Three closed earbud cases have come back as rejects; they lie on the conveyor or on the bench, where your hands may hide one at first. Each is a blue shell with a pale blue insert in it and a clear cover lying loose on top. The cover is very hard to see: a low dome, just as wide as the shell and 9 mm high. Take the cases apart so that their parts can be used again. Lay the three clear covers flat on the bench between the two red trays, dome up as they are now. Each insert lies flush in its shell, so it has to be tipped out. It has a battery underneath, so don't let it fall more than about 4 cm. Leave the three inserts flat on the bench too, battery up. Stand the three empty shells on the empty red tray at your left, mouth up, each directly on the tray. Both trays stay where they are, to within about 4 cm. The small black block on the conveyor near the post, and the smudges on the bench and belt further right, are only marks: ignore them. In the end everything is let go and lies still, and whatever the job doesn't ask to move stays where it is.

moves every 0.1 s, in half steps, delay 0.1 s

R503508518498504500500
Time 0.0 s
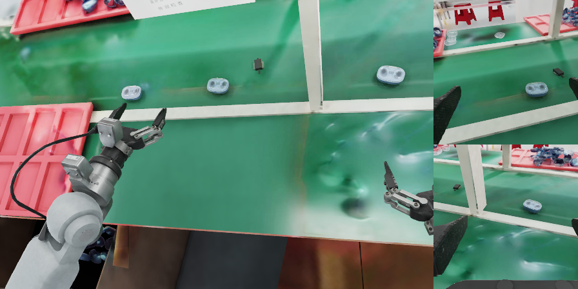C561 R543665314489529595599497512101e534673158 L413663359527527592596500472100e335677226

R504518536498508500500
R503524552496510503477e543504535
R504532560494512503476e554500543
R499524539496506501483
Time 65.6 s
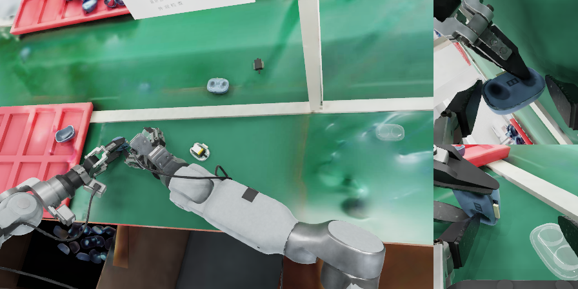C561 R381707362433534566570500571080e512679267 L376705356554540574439579501063e308619233

R538502463 L500500500529520538490
R524498465 L500500500513510516490
R521498468
R522500472
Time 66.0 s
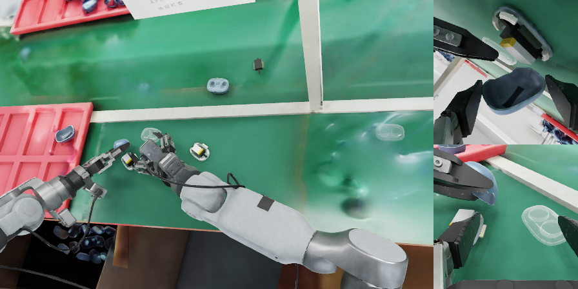C561 R388707357433534566571500571080e520680263 L377705356555540573425562522063e308618233

R516502477e526494496
R511500484e518492501
R508496486
R506490489
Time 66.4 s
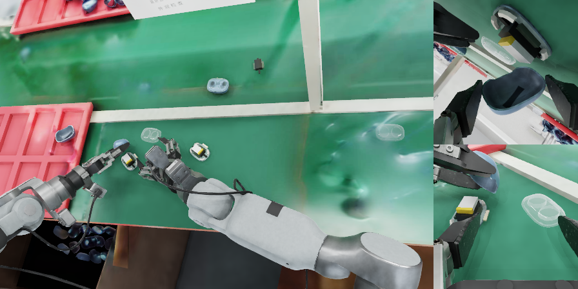C561 R392707353433534566570500571080e525679262 L377705356555540573425562522063e308618233

R508492488
R508494488
R508494490
R505494493
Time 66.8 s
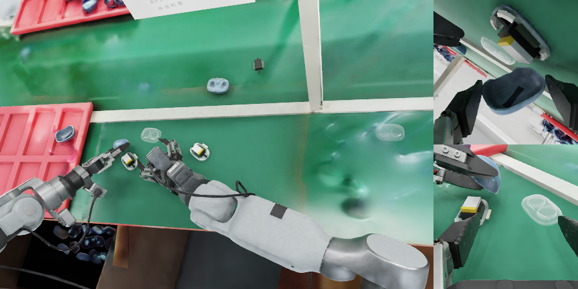C561 R393706351433534566570500571080e527679261 L377705356555540573425562522063e308619233

R504498497
hold
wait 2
R506488497 L500476500
R511474496 L500454500
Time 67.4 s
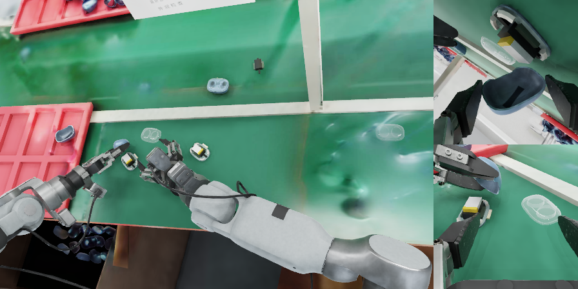C561 R394705350433534566570500571080e529679260 L377704356555540573425562522063e308618233

R538470496 L500464502476482468490
R560474494 L502488500450462434490
R572488492 L502502498450464434490
R569492486 L499504496456470443490
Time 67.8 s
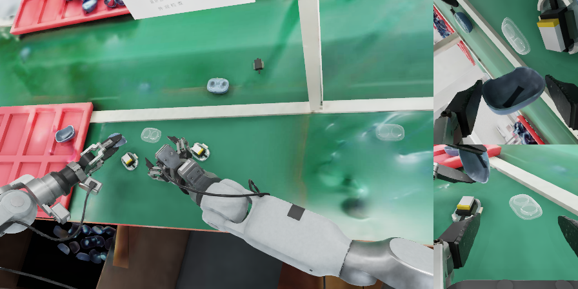C561 R403701349433534566570500571080e536676258 L377698356555540574447585494063e308614233

R560496486 L498506498461472452490
R561496487e544494460 L498504498463472452490
R565496487e545494456 L501504496460472446490
R565502491 L501506496461474452490
